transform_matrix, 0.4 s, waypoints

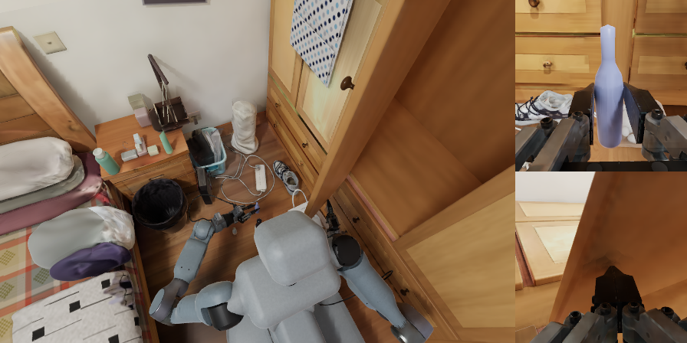R 225 -348 553, 83 -14 54, -51 20 83, 0. L 401 -74 372, 9 -98 -17, -100 -9 -1, 24. Camera -100 143 1632, 47 -21 -86, -40 -92 0
right matrix: 0.223 -0.514 0.828 0.225 0.970 0.198 -0.138 -0.348 -0.093 0.834 0.543 0.553; gripper: 0.000
left matrix: 0.010 -0.996 0.092 0.401 -0.166 -0.092 -0.982 -0.074 0.986 -0.005 -0.167 0.372; gripper: 0.024

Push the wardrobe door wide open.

right matrix: 0.113 -0.511 0.852 0.280 0.990 -0.015 -0.140 -0.309 0.084 0.859 0.504 0.554
left matrix: 0.013 -0.995 0.095 0.401 -0.174 -0.096 -0.980 -0.074 0.985 -0.003 -0.175 0.372; gripper: 0.000
